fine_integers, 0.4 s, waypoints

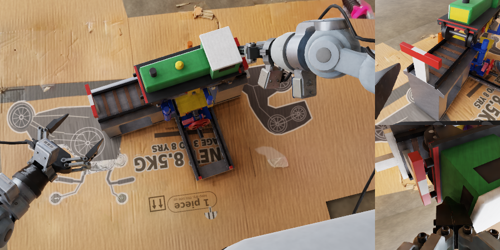R 526 -150 255, 50 40 -77, -11 91 40, 0. L 422 233 245, 64 -71 -29, -74 -67 2, 101. Camera 110 65 1206, 26 -6 -96, -22 -98 0
52648,-14952,25496,44,25456,5739,0,42165,23338,24502,20064,-8720,14716,10137

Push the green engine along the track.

52285,-13477,25375,15,25477,5780,0,42176,23336,24513,20115,-8708,14739,10133
